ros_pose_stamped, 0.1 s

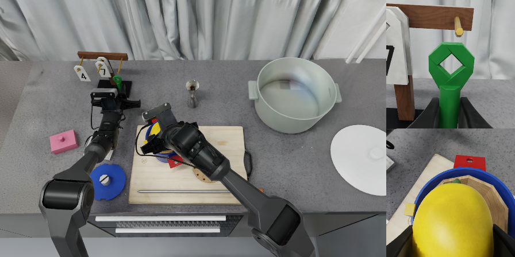R 368 90 167, 48 33 -82, 50 -86 -6, 58. L 590 259 108, 99 -5 -12, -5 -100 1, 14. Camera 3 -2 870, 48 1 -87, 0 -100 -1
right_pose: {position: {x: 0.3679, y: 0.0901, z: 0.1668}, orientation: {x: -0.922, y: -0.239, z: -0.285, w: 0.104}}
right_gripper: {position: 0.0585}
left_pose: {position: {x: 0.5897, y: 0.2592, z: 0.1078}, orientation: {x: 0.748, y: -0.015, z: 0.663, w: 0.018}}
left_gripper: {position: 0.0138}

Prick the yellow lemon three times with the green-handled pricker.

right_pose: {position: {x: 0.3770, y: 0.0860, z: 0.1776}, orientation: {x: -0.913, y: -0.242, z: -0.315, w: 0.093}}
right_gripper: {position: 0.0511}
left_pose: {position: {x: 0.5899, y: 0.2545, z: 0.1266}, orientation: {x: 0.733, y: -0.028, z: 0.680, w: 0.019}}
left_gripper: {position: 0.0072}
